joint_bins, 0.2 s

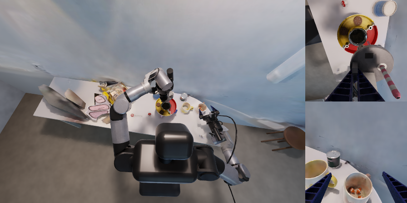R joints 19 -55 2 -102 -8 -12 -57, 423 -398 178, 96 22 -19, 25 -96 15, 102. L joints -120 38 -77 -68 115 88 -50, 415 -32 393, 6 -13 -99, 98 -19 8, 10. Camera -1 53 1270, 40 2 -92, 2 -100 -1

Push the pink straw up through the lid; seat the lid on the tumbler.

115 129 143 159 127 104 132 255 125 107 128 150 125 142 114 0
